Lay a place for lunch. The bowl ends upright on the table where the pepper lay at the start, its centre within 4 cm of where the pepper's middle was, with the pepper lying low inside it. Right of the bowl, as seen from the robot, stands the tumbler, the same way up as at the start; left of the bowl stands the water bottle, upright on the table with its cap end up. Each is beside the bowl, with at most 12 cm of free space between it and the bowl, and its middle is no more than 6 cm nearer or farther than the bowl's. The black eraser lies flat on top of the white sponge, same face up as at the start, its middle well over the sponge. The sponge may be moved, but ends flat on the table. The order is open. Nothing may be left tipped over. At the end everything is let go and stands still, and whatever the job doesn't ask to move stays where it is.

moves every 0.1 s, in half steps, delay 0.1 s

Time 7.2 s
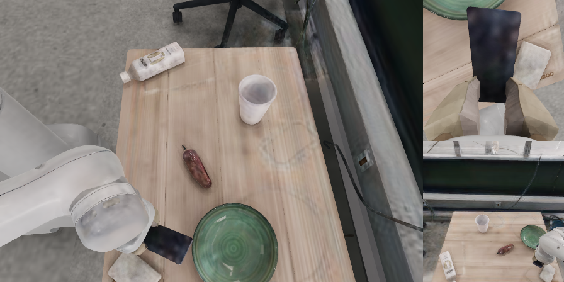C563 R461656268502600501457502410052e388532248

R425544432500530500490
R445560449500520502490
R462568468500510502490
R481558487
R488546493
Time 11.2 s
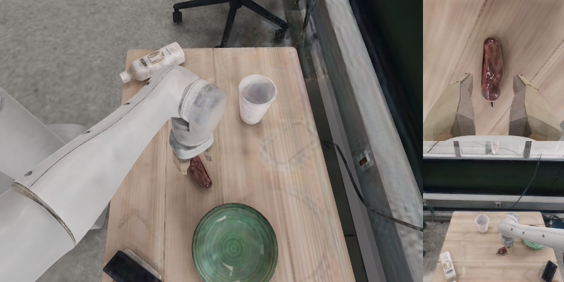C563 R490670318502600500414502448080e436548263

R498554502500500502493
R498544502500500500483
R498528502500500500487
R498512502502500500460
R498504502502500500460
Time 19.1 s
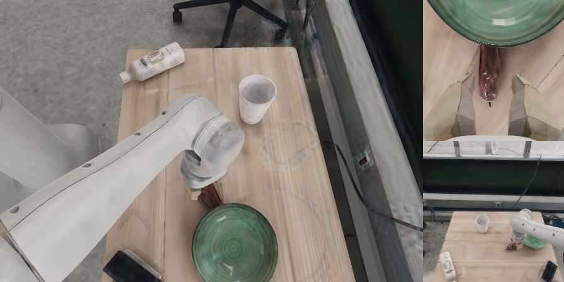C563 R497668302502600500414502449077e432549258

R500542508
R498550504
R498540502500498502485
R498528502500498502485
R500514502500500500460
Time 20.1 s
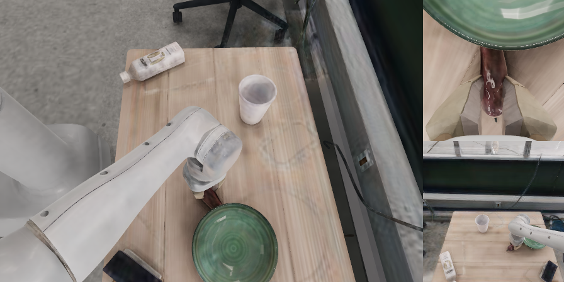C563 R497678303502600500414501448039e435553259

R496490508
R491480516
R485462527
R480452535
R484456529
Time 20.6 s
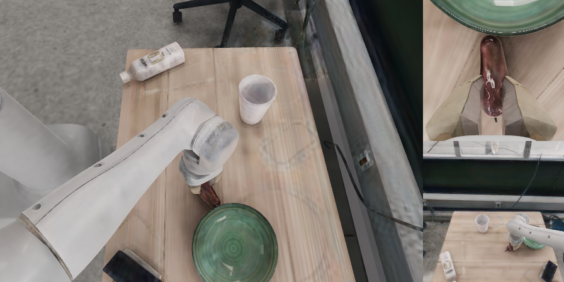C563 R494672307501600500414501449039e434550259

R487468521
R493482512
R498492506
hold
hold
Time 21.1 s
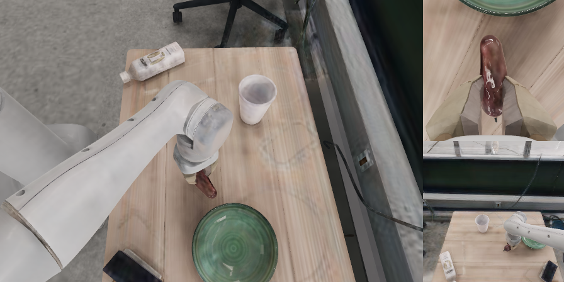C563 R492668310502600500414501448039e432546260

hold
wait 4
R502486492500502500490
R507470486
R524454461500512498490
R535448440500522498490
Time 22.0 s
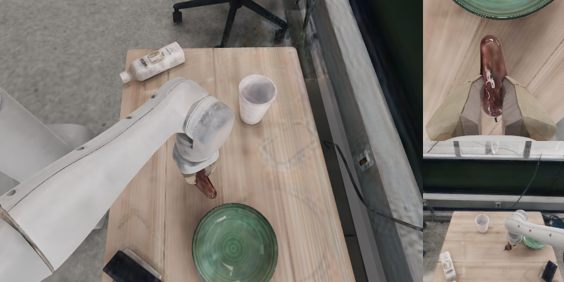C563 R494662307501600500413501451039e430545259

R547466410498530500490
R553484395498534500490
R554508391500534500490
R552522393500532500490
R545542404500530502490
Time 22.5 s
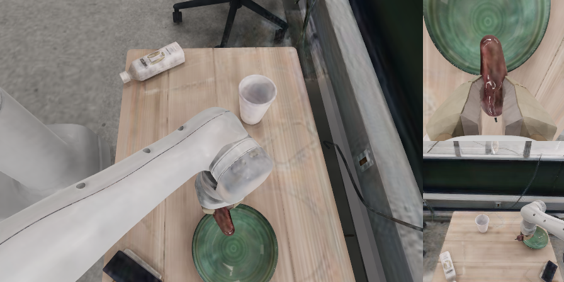C563 R507658283502600499403502478039e428547256

R540552414500528502490
R525560441500520502490
R516562467500512500490
R509552484
R502540492
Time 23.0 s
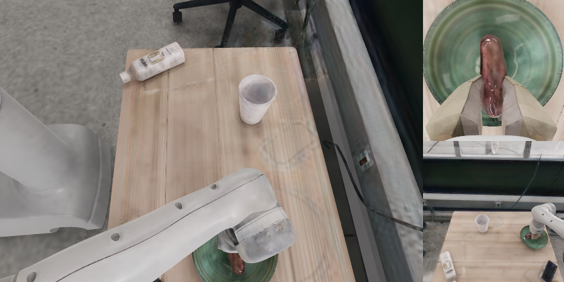C563 R513671270502600500400501493039e432556253

R502524496498500500522
R502514498498500500522
R502506498500500500518
R500504498
R500504498
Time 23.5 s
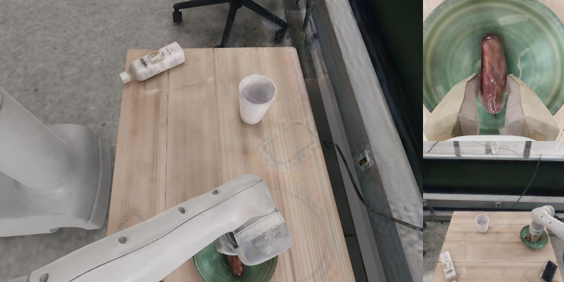C563 R513674270502600499400502493059e434559253

hold
hold
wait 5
R500480500
R500462500
R488432501498502494500
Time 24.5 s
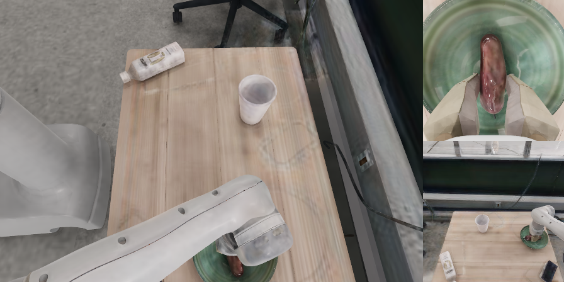C563 R513672269501600499400501494059e429555252

R476414505499504486500
R452422504498512468495
R434438505496520454495
R412464501497522446492
R408482503497522442494
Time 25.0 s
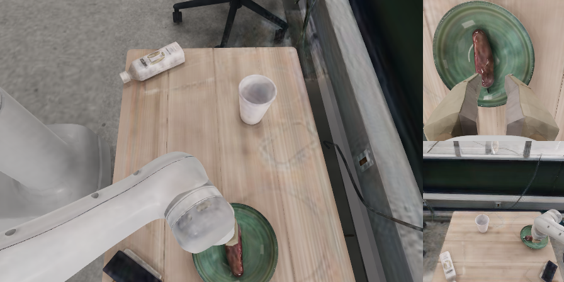C563 R502657272534594495406534507053e408541248

R414508502496518454494
R430524502496514464500
R458530508499506482500
R476532507500500494500
R494514506
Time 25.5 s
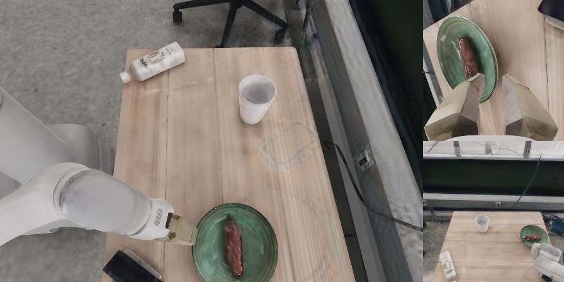C563 R489662272558581488421559515048e389538244

R494506504
hold
hold
R506510498
R514522497
R524536497
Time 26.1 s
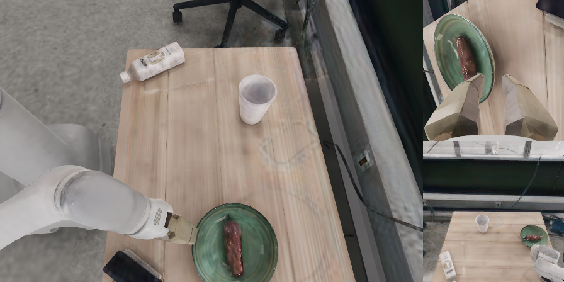C563 R490665272558581488421559515048e392543242

R528546495
R522538497502500502487
R514526497502502502487
R508512498500500500460
R502506500500500500465
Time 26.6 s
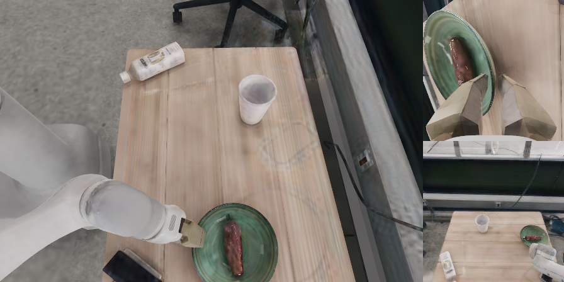C563 R494672272557581488420559516021e397548240

R500502498500500500480
R500500500500500500493
R500500500500500500494
R500500500500500500493
R500488500
R500474500
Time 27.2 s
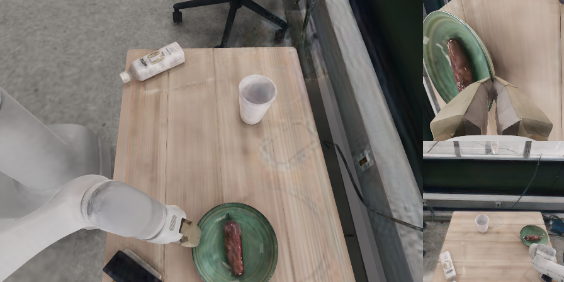C563 R493672272556582488420558516008e396547241

R504464498
R508456498
R510470503
R508482500
R506490502
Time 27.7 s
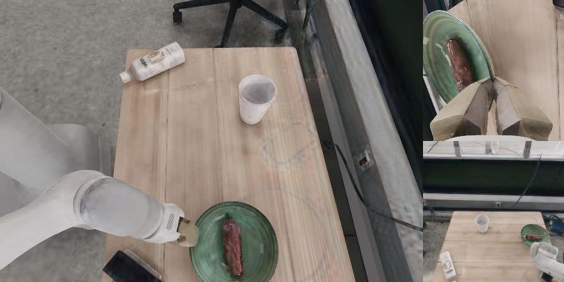C563 R493667271556582488420557516008e394544242

R508490502
R508492502
R508492502
R508492502
R508492502
R508492502
R506492500
R504494500
R502496500
R502496500
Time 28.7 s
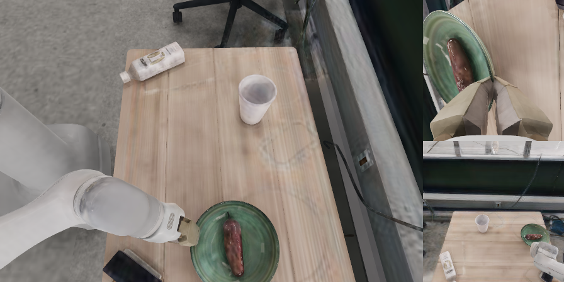C563 R493666272557581488420558516008e394544242

R502496500
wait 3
R495498514
R489498525
R475496553
R466494572
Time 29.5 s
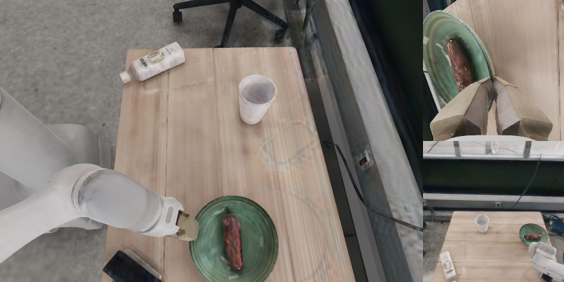C563 R490665279557581488420558517008e396544243

R463492588
R461492590
R461492594
R461494594
R461498596
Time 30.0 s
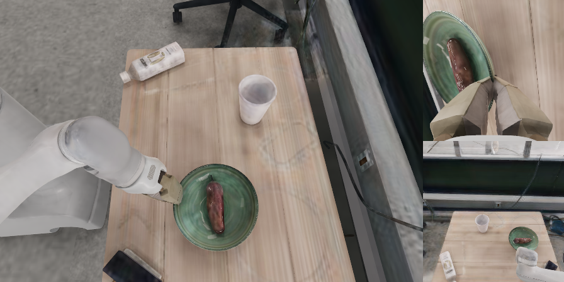C563 R480663301557581487421558517008e404546246

R459502596
R461512594
R461520592
R468534572
R475542555
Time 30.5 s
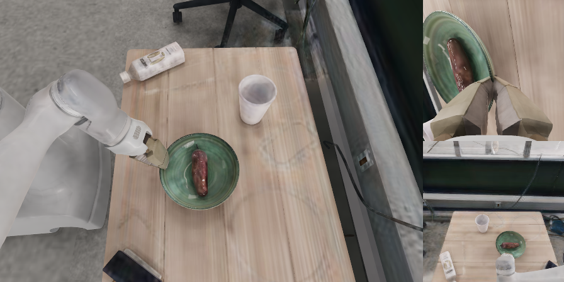C563 R472666321558581488421559517008e419553251

R483542527
R491536514
R494524500
R494516498
R496508498498500500535e510496509
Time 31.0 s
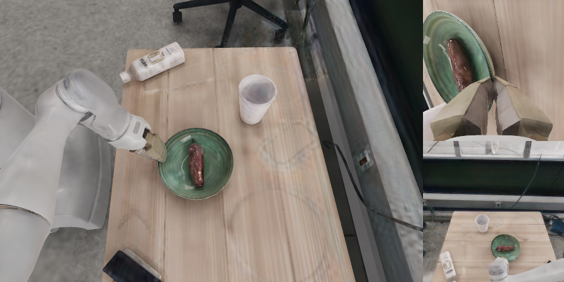C563 R471672324557581489420558516008e427560253

R496506496498500502535e508494506
R494508494498500502526
R492510494498500502507
R492510494
R490510493
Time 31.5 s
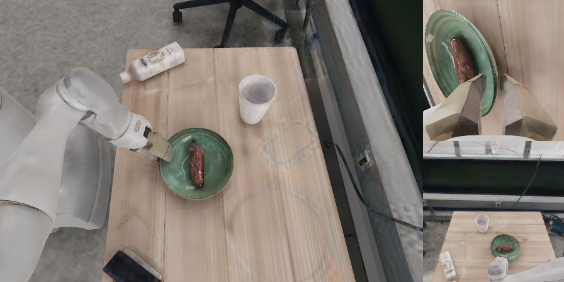C563 R472671325558580489421559516041e428559254

R490510493
R492510494
R492510494
R492510494
R492510494
R492510494
R492508496
R494504498
R498502498
hold
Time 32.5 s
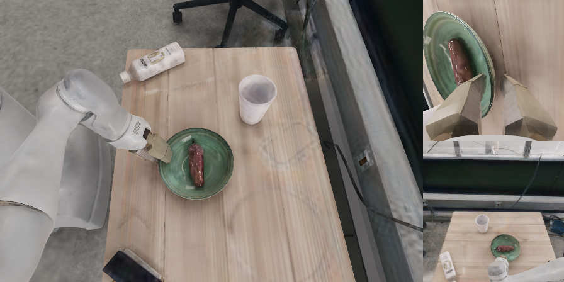C563 R471672324558581488421559515041e427557254

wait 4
R488486501
R478470505
R487442515502496506500
R497424524501492514500
R542420538501492518500
R575432554503490520500
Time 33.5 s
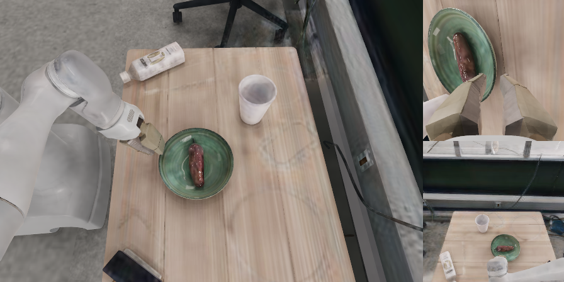C563 R469659328548587491414549511041e424549256

R595444567503490518500
R601450569501492516500
R602454573501492516500
R600458575503492516500
R600464575503490518500
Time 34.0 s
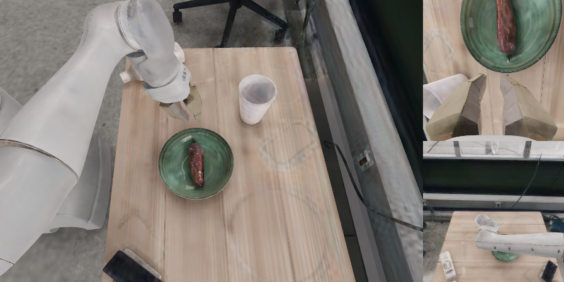C563 R497645347532595496405533502041e438548270

R600466575503490520500
R594480573503490522505e580508586
R587492569501488524505e577508594
R564500547499490516500
R536510534501494510500
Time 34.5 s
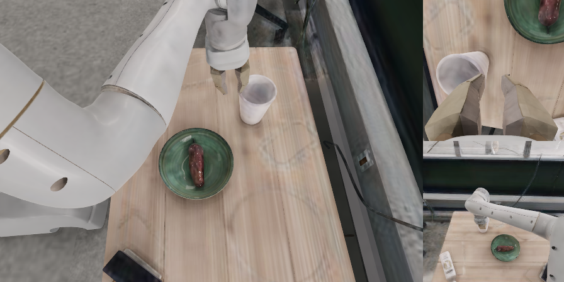C563 R517641362515599500401515493046e454551285

R513510513500498506500
R504504506e503492512
Re500488506
hold
hold
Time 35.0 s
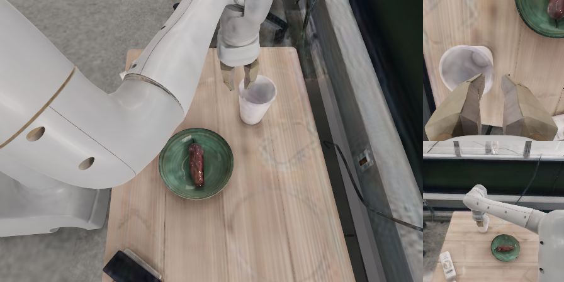C563 R519642363513599500401513493046e457552289

hold
R502512500
R502526500
R504542500
R504552500e512508509
R502542500500500500488e508500508
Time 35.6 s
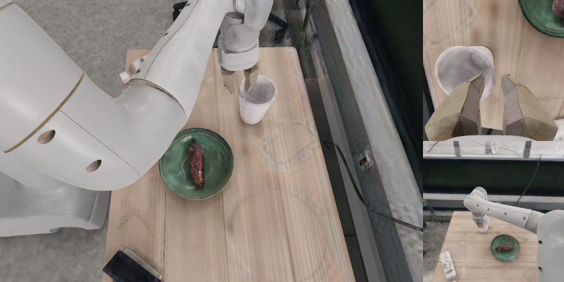C563 R520649363514599500401514493046e458554290

R502526498500500500488
R502510500500500500460
R500506498500500502465
R500502500500500500480
R500502498500500500493
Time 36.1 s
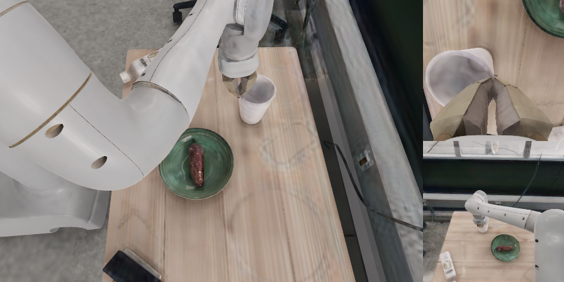C563 R520652363514599500401514493008e459554291

R500502498500500500493
R500502500500500500493
R500484500
R500466498
R502456500
R502454502e488464507
R500472502e492472508
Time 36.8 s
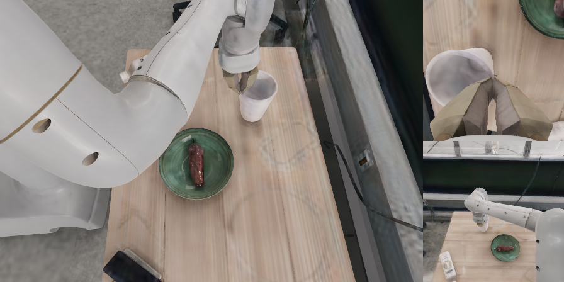C563 R519646363513599500401513494008e458551291

R504488498
hold
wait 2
R496486494
R495472486
R484452453
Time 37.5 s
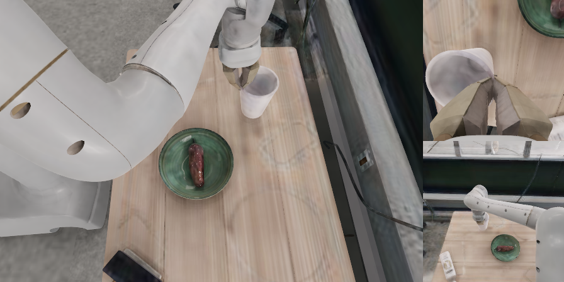C563 R519641360513599500401513493008e453545288

R472442430
R465452402e425444440
R460466390e417446436
R458478376
R456488378
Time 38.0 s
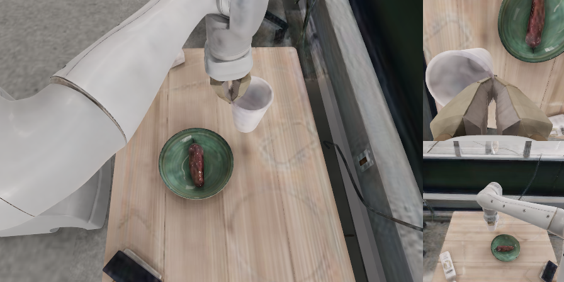C563 R509632335513599500401513492008e436536275

R454494381
R454494381
R452496379
R452496381
R452498381
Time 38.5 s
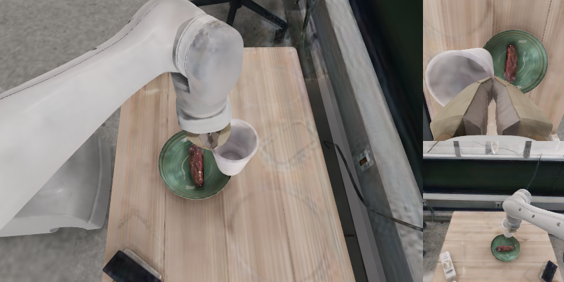C563 R498632309513599500401513492008e416531262

R454500381
R454512383
R454522383
R455542396
R461556410
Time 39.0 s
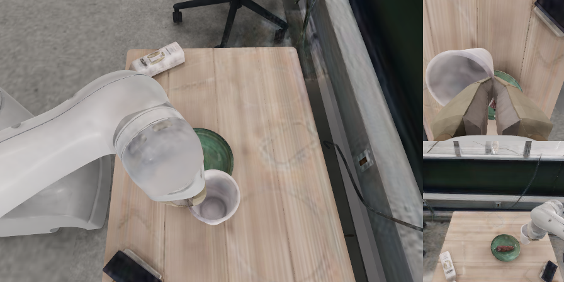C563 R487636281514599500401514492008e399530253

R471566438
R482570461
R491558484
R492544492
R496524498
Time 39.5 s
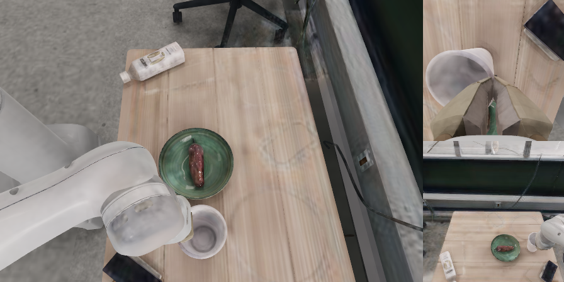C563 R483651272514599500401514493008e396535248

R498514498
R500506498500500500535
R500502498500500500535
R500500500500500500526
R500502500500500500507
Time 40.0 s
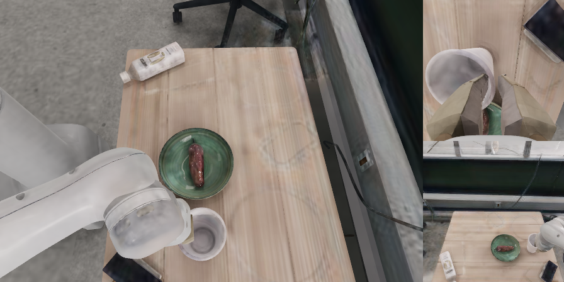C563 R483652272514599500401514493041e397536247

hold
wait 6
R498482502
R496466504
R491448524496486498500
R486440541494474494500
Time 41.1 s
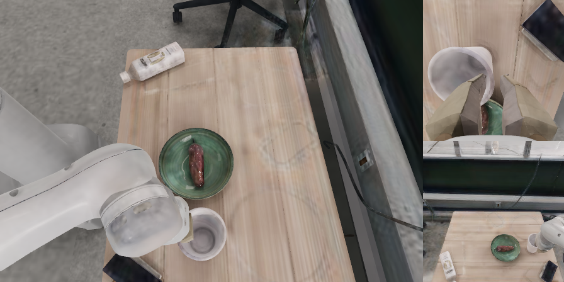C563 R482647273514599500402514489041e395533249

R480456575492462492509
R475474597493454490509
R474490613492454492510
R474498617492460492506
R474504623492458492508
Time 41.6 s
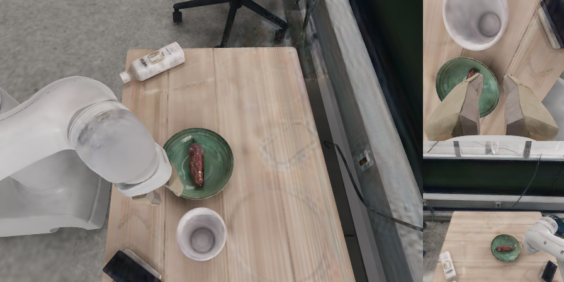C563 R476642297521598500413519454054e394526255

R472506623492456492505
R474508623493452490508
R474510623493450490506
R472510623492450492509
R472510625490450491506
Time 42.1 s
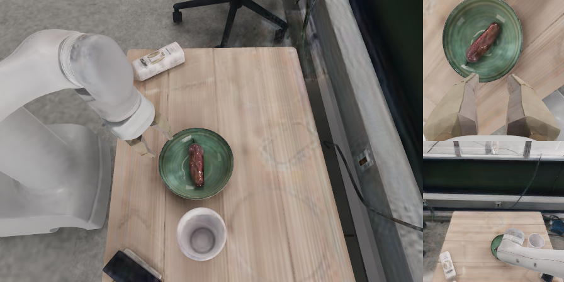C563 R469645330530595504446520419068e407525264

R472512625491450490508
R472512625493448490506
R470514625492448492509
R470514625492450492506
R467514626492450492508
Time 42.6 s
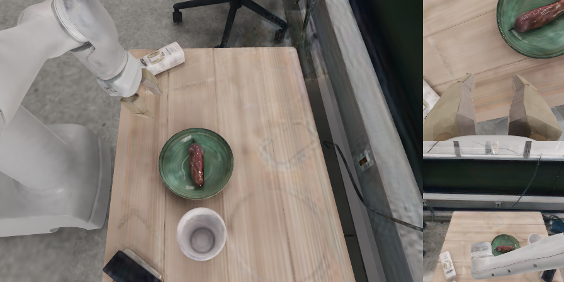C563 R464648358535593510484517403079e427528277

R467514626492452492506
R465514626492454492508
R465516626492456494505
R466520624492456494507
R468526621492456494505
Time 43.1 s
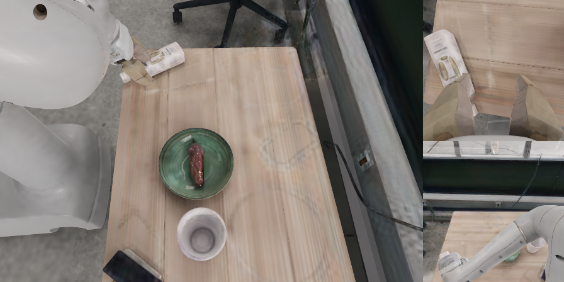C563 R456653392536591519529508405092e451536304

R471532603492456492508
R476538587492456492506
R485532553494470496500
R490524530496484498500
R497512510498494498500
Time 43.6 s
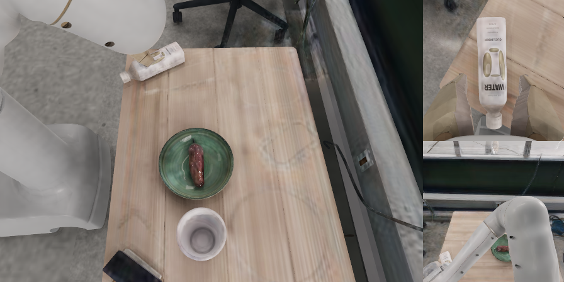C563 R452659407535590524553502415098e461542322

R498504504
hold
hold
R502514500
R502528500
R498544498
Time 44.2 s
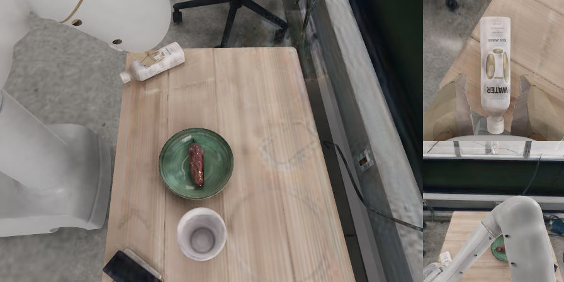C563 R452662408535590525554502416098e463545325

R498554496
R498544496498500502496
R496528498
R498512500500500500460
R500504500500500500460
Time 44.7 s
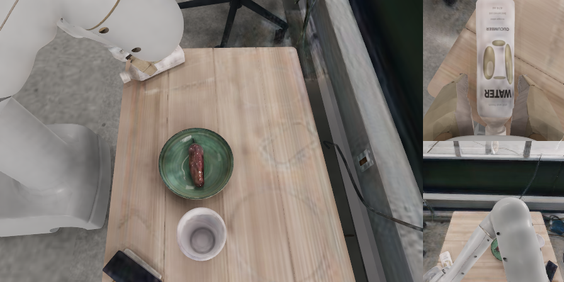C563 R452671408535590524554502416082e467551329

R502500498500500500460
R500500498500500500460
R500500500500500500460
R500500500500500500460
R500500498500500500460
